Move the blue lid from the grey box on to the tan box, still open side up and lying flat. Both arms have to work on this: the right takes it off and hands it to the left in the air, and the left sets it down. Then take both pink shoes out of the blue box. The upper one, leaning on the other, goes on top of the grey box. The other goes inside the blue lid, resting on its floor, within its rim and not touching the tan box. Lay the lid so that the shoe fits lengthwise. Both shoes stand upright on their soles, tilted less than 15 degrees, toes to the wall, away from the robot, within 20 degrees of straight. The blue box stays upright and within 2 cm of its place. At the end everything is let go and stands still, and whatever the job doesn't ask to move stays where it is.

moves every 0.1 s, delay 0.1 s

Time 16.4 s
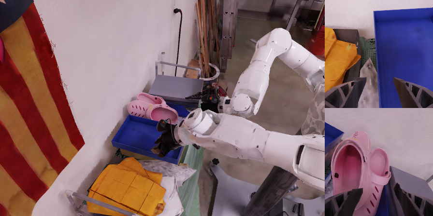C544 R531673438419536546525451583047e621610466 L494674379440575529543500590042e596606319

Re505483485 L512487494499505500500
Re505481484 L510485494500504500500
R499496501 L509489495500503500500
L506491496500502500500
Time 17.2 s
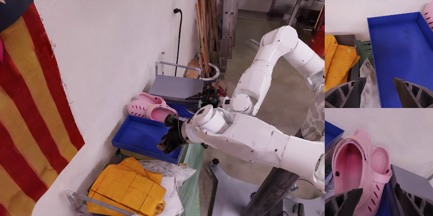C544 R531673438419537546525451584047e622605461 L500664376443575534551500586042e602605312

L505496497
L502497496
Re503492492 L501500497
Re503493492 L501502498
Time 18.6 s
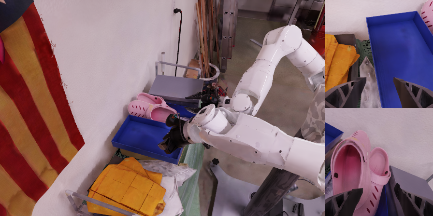C544 R530673439419536546526451584047e623603457 L502663376444575535553500585042e603605311

R475517507500500501500
R471519507500499502500
R471521508
R482513505
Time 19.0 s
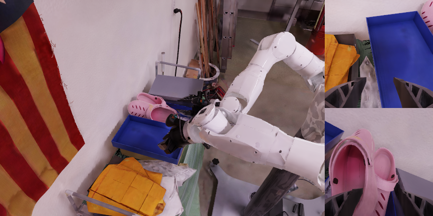C544 R520680441418536545526452584047e619609456 L502663376444575535553500585042e603605311

R481511506500500501500
R474513507
R481512507
R484509506
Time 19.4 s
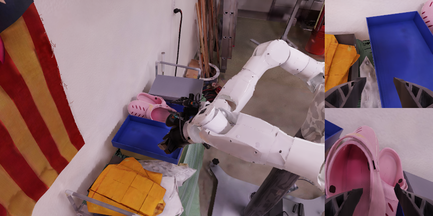C544 R512685444418535545526453584047e615616454 L502663376444575535553500585042e603605311

R481507506
R485507507e495516503
R493503503500500500460e498510505
R499502501499500500460
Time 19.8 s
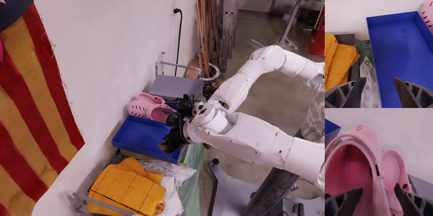C544 R506688445418535545526453584040e613621454 L502663376444575535553500585042e603605311

R499499500500500501466
R499499500501499501485
R499500499501499500489
R500500498500499500489
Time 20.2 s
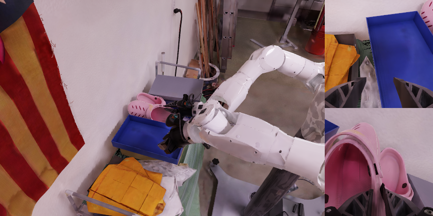C544 R506688446418535545526453584011e613621455 L502663376444575535553500585042e603605311

R502485499500499500489
R504470500
R501475501
R500490502
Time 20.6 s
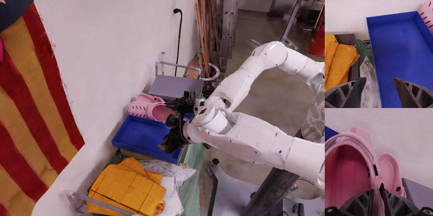C544 R507682446417535544525452584010e615618456 L502663376444575535553500585042e603605311

R501499502
R500499503
R500498503
R500498503
R500498503
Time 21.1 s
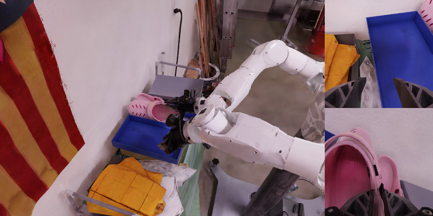C544 R507681445417535544525453585009e615617456 L502663376444575535553500585042e603605311

R500498502
hold
hold
hold
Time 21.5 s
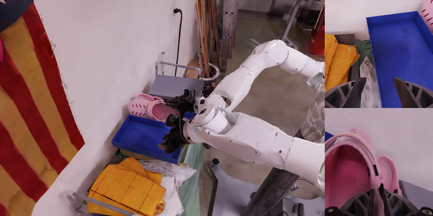C544 R507680446417535544525453584009e615616457 L502663376444575535553500585042e603605311

R503491503498501500491
R506482506496502500491
R510468513493503502491
R515462517490504502491
R518473523486505502491
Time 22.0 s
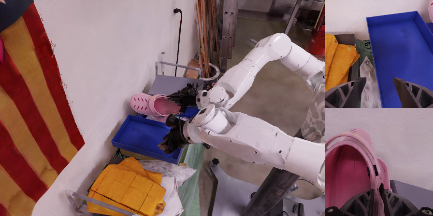C544 R510672450419538545529459587009e619611462 L502663376444575535553500585042e603605311

R519487525483506503491
R521500528482507502491e519502542
R520502527481506502491e521506543
R512504516488503501491
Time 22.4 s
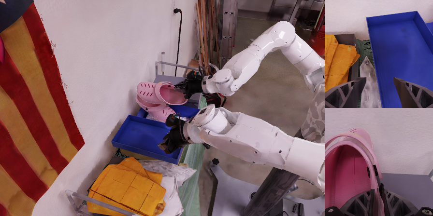C544 R518667461422545542538482591009e627607476 L502663376444575535553500585042e603605311

R513504516489504501491
R517504520484506502491
R512502518489504502491
R512501517489504502491
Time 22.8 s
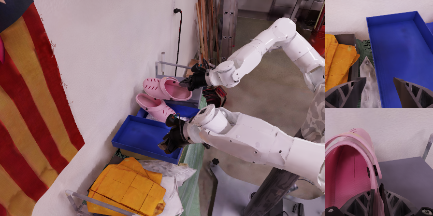C544 R524669470424552539545500589009e634609488 L502663376444575535553500585042e603605311

R516502521484505502491
R511500518489504502491
R512500516489504502491
R516502520484505502491
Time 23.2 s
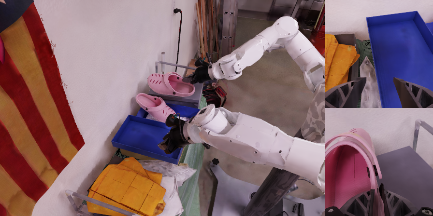C544 R529670477425556534551515585009e642611496 L502663376444575535553500585042e603605311

R511500519489505502491e519514520
R510503516490504502491e518515518
R514508517487504502491
R514518521489504501491
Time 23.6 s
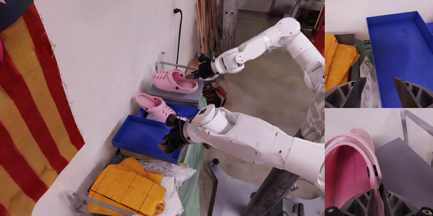C544 R535671485426560529556531577009e650616504 L502663376444575535553500585042e603605311

R509525514494502501491
R505526507
R502521504
R500512500
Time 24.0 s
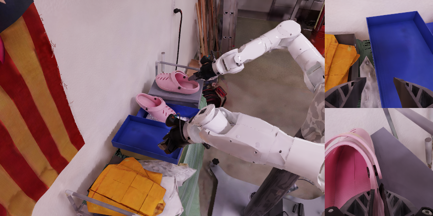C544 R538679491426562527558538572009e655621508 L502663376444575535553500585042e603605311

R500507500
R500501499500499501529
R501500499500499501529
R509491496501499501522
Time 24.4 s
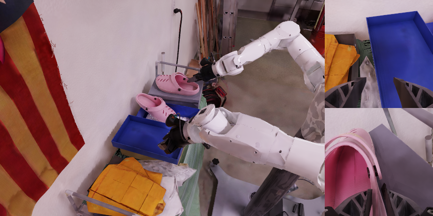C544 R538682491426562526558538572015e655622508 L502663376444575535553500585042e603605311

R515483492501499500506
R521468487
R526458482
R515470487e513499504
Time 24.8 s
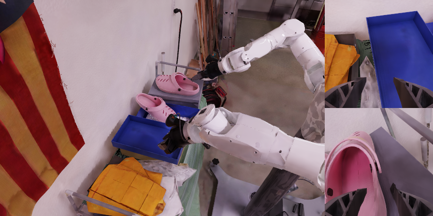C544 R546673488427563527558537572037e660620510 L502663376444575535553500585042e603605311

R504490494e504504503
R500502499
hold
hold
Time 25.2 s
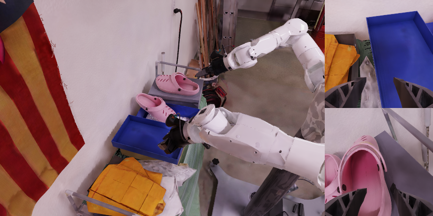C544 R549668486426562526558538572037e663619510 L502663376444575535553500585042e603605311

hold
hold
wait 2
R498500497502498499500
R497499496504495498500
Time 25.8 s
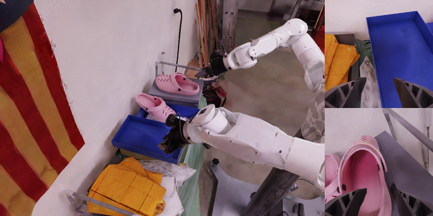C544 R548668485426562526557537573037e663619510 L502663376444575535553500585042e603605311

R494498493508491497514
R491497492511488496514
R490497490512487495509
R490496491512487495500
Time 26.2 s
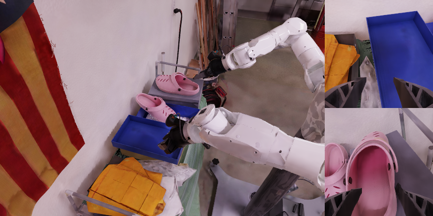C544 R546668482426563523547524585050e660617509 L502663376444575535553500585042e603605311

R490496490513486495500
R490496491513486495500
R490497490512487494500
R490496491512487494500
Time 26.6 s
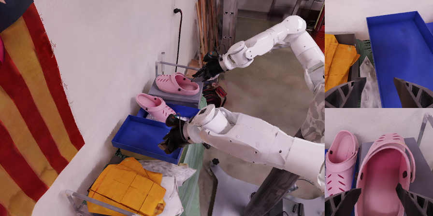C544 R542667477427565519529505596051e656614506 L502663376444575535553500585042e603605311

R490496490513486495500
R490496491513487495500
R490497490512487495500
R489496490512487495500e488497492
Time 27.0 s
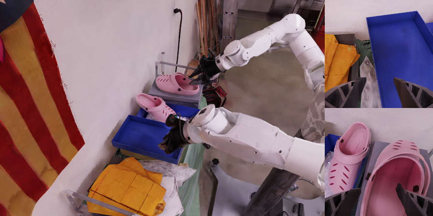C544 R538666473429568516508485599051e651610501 L502663376444575535553500585042e603605311

R490498491512487495500e487498491
R489499489512486495500
R489502490512486494500
R489505491512487494500
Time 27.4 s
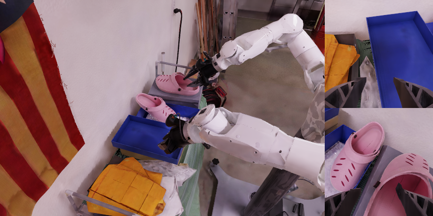C544 R534665469431571514486467593051e646608497 L502663376444575535553500585042e603605311

R489507491512487494500
R489507491512486494500e487485478
R489507491513487495500e488481474
R488503494514487495500
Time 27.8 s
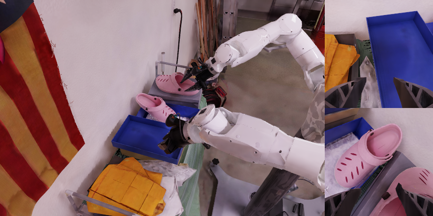C544 R529668464434574513464454581051e640605490 L502663376444575535553500585042e603605311

R488505492513486495500
R488504493513487495500
R489505492513487495500e488487468
R488504492513487495500e488487466
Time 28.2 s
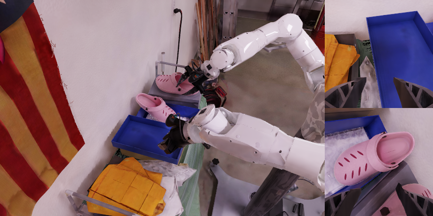C544 R525671460438577513445445562051e634601481 L502663376444575535553500585042e603605311

R493501499509493497500
R493501498507494498500
R492501496508491497500
R492502494508491497500
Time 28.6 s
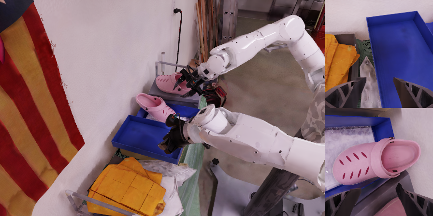C544 R522672457440579515434441546051e631599472 L502663376444575535553500585042e603605311

R495501498504496499500
R496502498504497498500
R496503498505495498500
R495503496506493498500
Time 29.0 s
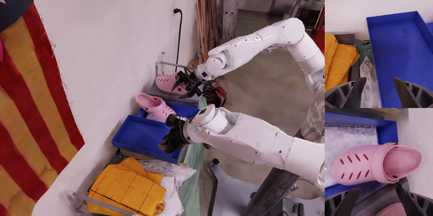C544 R520673456441579516429440536051e629599467 L502663376444575535553500585042e603605311

R495503497506494497500
R495502498504496498500
R497501499
hold
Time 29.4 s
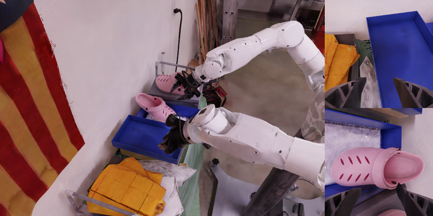C544 R518674454442580517425440527051e627599463 L502663376444575535553500585042e603605311

hold
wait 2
R495507502
R490514504500499500500
R485523506
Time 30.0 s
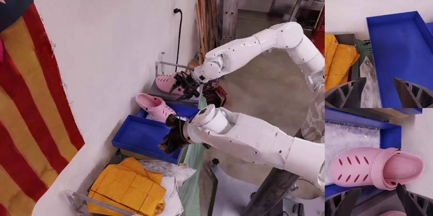C544 R516675454442580517424440526051e625601463 L502663376444575535553500585042e603605311

R481528507499499499500
R482528506
R482527507500499499500
R482526505
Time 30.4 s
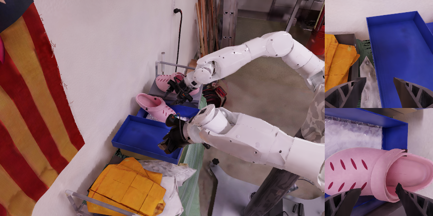C544 R509686457443581515423441525051e619610461 L502663376444575535553500585042e603605311

R488519504
R491515503
R489513503
R493511502
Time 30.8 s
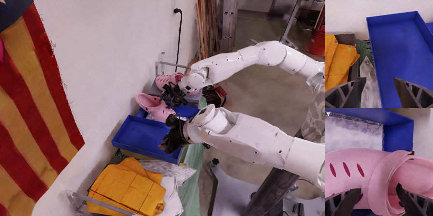C544 R504693458443581515423441525051e615618459 L502663376444575535553500585042e603605311

R498504500499500500460
R499500500499500501460
R500500501500500501461
R502502499500500499476
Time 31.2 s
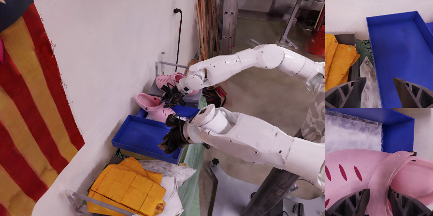C544 R502694459442580515424440525024e614621459 L502663376444575535553500585042e603605311

R502502499500500499477
R501502499500500499477
R503488497
R506474495
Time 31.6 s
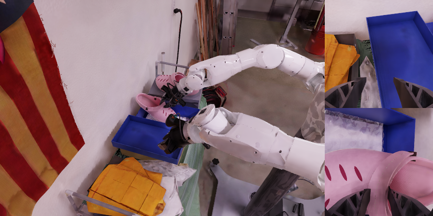C544 R503694458443581515423442525023e614621458 L502663376444575535553500585042e603605311

R503476496
R498485499
R498495500
R498495500
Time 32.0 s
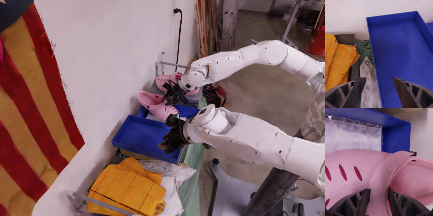C544 R505689457444581515422442524023e616617458 L502663376444575535553500585042e603605311

R498495500
R498496500
R498496500
R498496500
R499497500
hold
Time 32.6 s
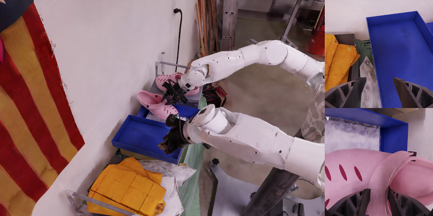C544 R504688457443581515423442525023e616616458 L502663376444575535553500585042e603605311

hold
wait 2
R503493497500498500490 L502499502499503502500
R505485494501496500490 L503497503498506503500
R507473490502494501490 L506495505498509503500
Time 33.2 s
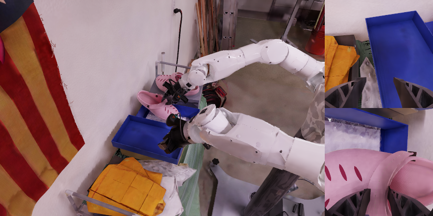C544 R505688457443581514422442524023e616616459 L502663376444575535554501584042e604605310

R509468487503492500490 L507494505498511504500
R509470488503493500490 L507495504498510504500
R510473490504490500490 L508494505497512505500
R513475489506485500490 L509492507496515507500e507496497
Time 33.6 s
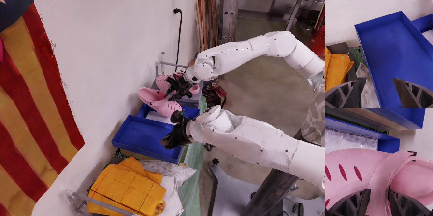C544 R509675451442581510420441514023e621606459 L505661378446573542567508573042e605605308

R513479492506484500490 L510490508496516507500
R513485493506483500490 L511490507496517507500
R513488495507483500490 L510490508496517507500
R513488496507483500490 L510491507496516506500
